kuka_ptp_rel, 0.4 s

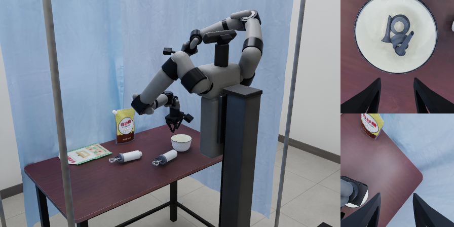R joints -123 46 -106 -104 99 36 2, 441 -109 434, 56 15 -81, 65 -68 32, 40. L joints -37 22 -67 -103 -54 -3 -78, 380 -67 119, 8 -9 -99, -34 93 -11, 41. Camera -1088 1148 907, 73 -59 -34, -63 -78 0

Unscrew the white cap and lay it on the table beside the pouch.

R: PTP_REL {A1 13.33, A2 -7.95, A3 0.22, A4 9.49, A5 -14.63, A6 -14.41, A7 -7.66}
R: GRIP(39.2)
L: PTP_REL {A1 -1.69, A2 15.54, A3 8.69, A4 -2.12, A5 -0.86, A6 -12.68, A7 20.29}
L: GRIP(42.1)
